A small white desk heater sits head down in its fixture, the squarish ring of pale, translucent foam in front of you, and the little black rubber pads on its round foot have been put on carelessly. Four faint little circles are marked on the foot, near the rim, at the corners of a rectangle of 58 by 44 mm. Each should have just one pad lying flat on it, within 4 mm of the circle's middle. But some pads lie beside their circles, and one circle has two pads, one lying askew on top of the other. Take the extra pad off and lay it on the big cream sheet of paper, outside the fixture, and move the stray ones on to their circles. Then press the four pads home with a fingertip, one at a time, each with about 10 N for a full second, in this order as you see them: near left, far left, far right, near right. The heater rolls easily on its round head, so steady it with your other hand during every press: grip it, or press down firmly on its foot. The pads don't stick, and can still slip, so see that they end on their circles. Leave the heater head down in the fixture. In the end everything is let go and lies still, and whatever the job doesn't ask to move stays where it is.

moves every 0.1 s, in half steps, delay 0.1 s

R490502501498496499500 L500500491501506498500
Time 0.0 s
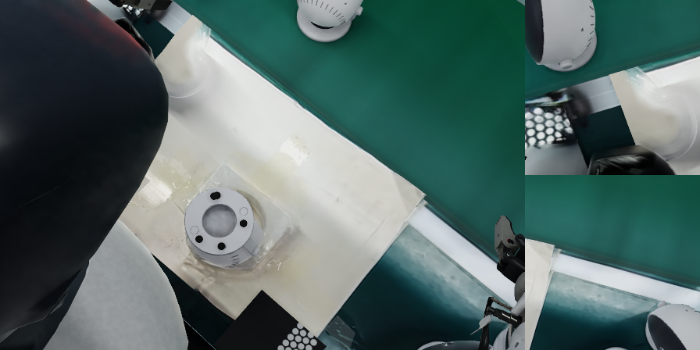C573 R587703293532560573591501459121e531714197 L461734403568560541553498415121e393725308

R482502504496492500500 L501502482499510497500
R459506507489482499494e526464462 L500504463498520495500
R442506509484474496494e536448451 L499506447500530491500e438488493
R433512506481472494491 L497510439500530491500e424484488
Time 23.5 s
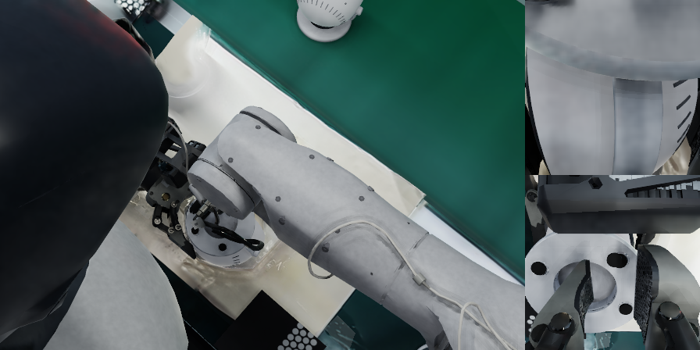C573 R486736316481597515560499580025e556662256 L487760307574519435436490424091e374705344

hold
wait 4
R502506501498500499490
R502510501498500499490
R502512501500500500493
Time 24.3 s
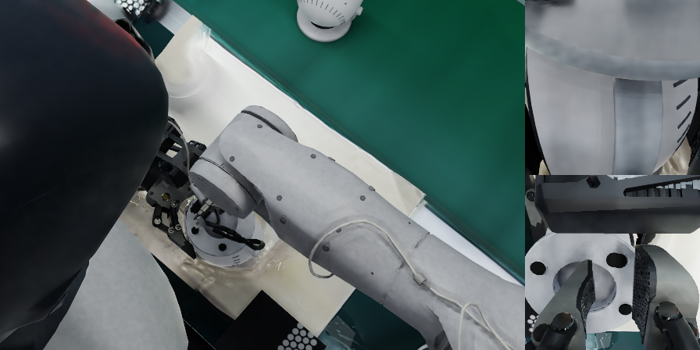C573 R486737316481597515560500580020e556662256 L487760307574519435436490424091e374705344

R501512503
R502512501
R502510501
R500506500
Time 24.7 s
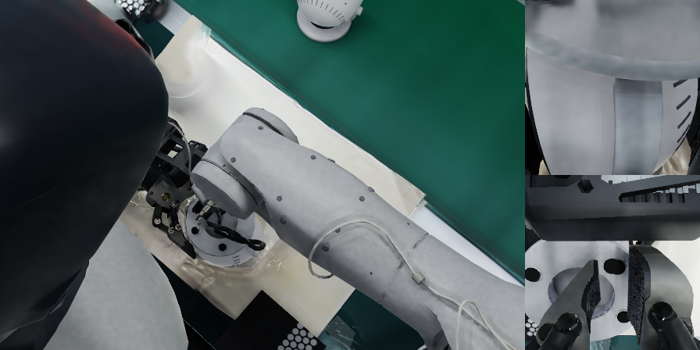C573 R486739317481597515560500580016e556663256 L487760307574519435436490424091e374705344

hold
hold
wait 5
R500500500500500500491
R500500500500500500491
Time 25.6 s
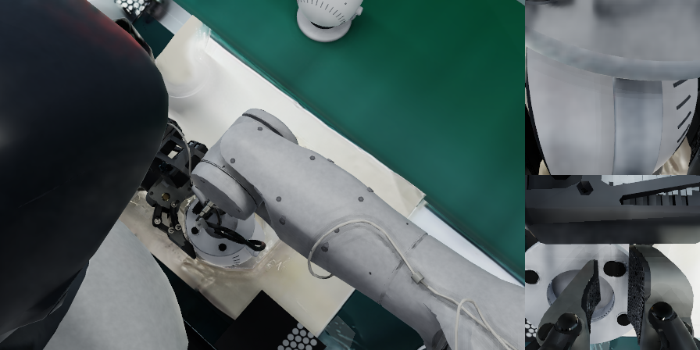C573 R486739317481597515560500580015e556663256 L487760307574519435436490424091e374705344

R500500500500500500495
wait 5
R500496500
R500494500
R513480498
R524468497
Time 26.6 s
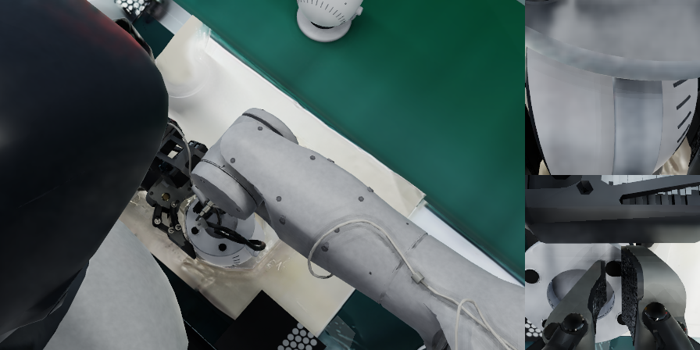C573 R486739316481597514559500580008e556663256 L487760307574519435436490424091e374705344

R521476500
R509490500
hold
hold
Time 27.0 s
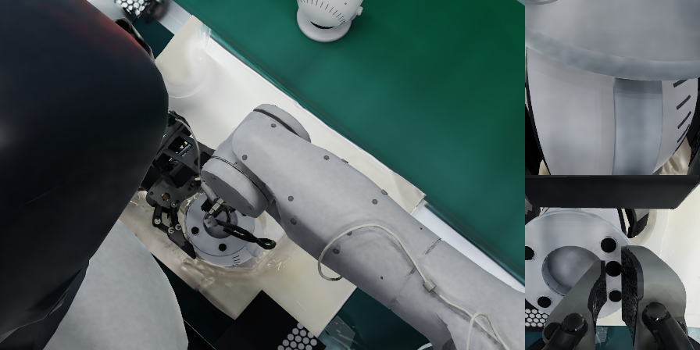C573 R489735316481597515560500580008e558661253 L487760307574519435436490424091e374705344

hold
R515494501500502500500 L500500500500500500489
R532490504500506500500
R554490509500510500500
R571492512500512500500
R576494512501514498500
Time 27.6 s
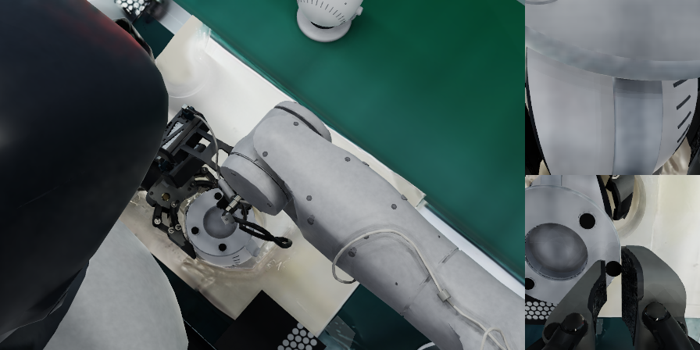C573 R496734317481597515562500578008e559660249 L487760307574519435436490424091e374705344

R576500512501514498500
R577506510500512500500 Le505494512
R578510511500512500500 Le505492512
R557508508500510500500
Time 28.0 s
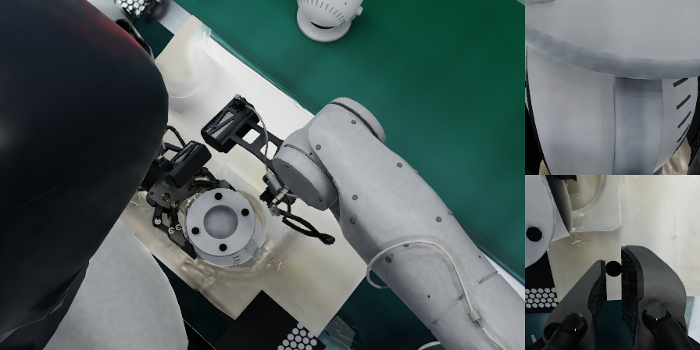C573 R510734319482597517568500573008e562660242 L488760307574519435436490424091e375704345

R547526505500510500500
R549544506500510500500
R557556504498512499500
R536538501498508499500
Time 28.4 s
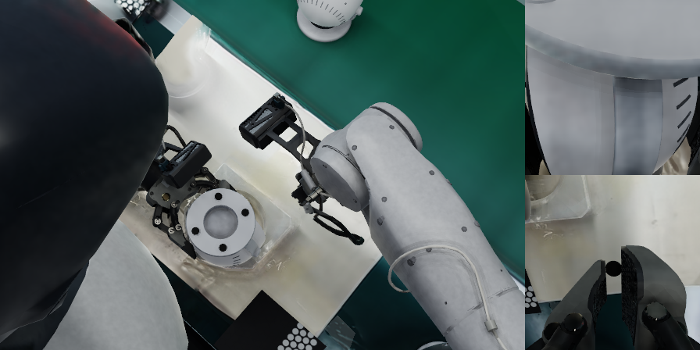C573 R521740321484597518573499568008e563662239 L488760307574519435436490424091e375704345

R519546499497506501500
R512562502500506500500
R514578499498510499500e494548499
R506556497497506501500e496538500
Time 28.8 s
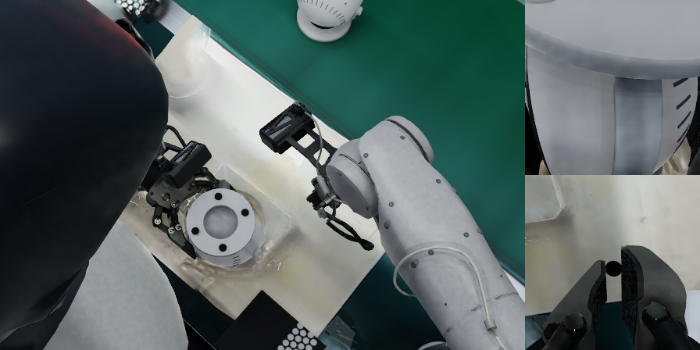C573 R526750321486597519576499564008e562666239 L487760307574519435436490424091e375704346

R499556497 Le506494510
R502564501502502501500 Le506494510
R500572496
R498556495
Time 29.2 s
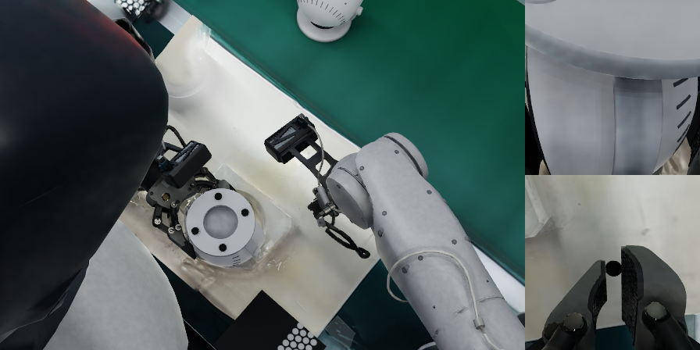C573 R527761322485597520578499563008e561673240 L487760307574519435436490424091e375703347

R497544496
R498538499
R499534497
R498528499
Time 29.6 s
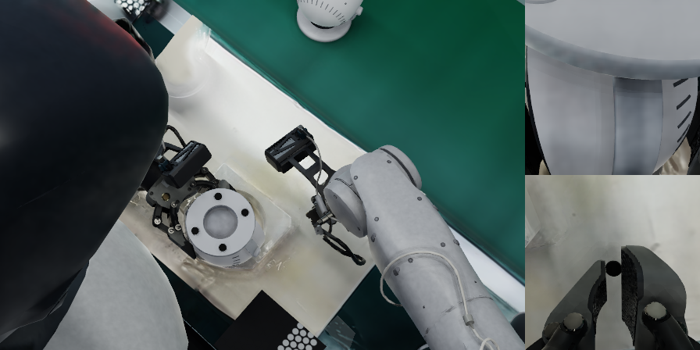C573 R527770321485597520578499562008e560677241 L487760307574519435436490424091e375703347

R498522499e493520501
R498518499e494520499
R498512499
R500512500
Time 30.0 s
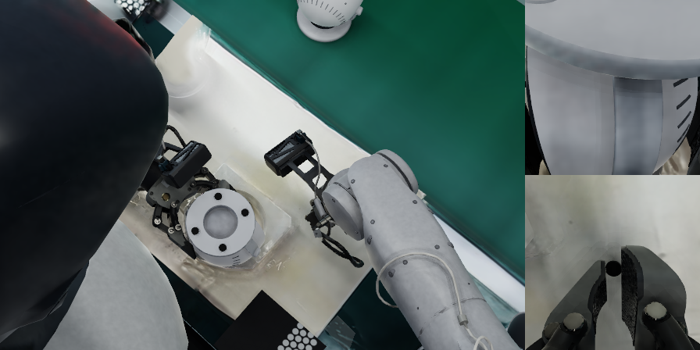C573 R527773321485597519578499562008e559679241 L487760307574519435436490424091e375703347

R499512502
R498514499
R498514499
R499512497
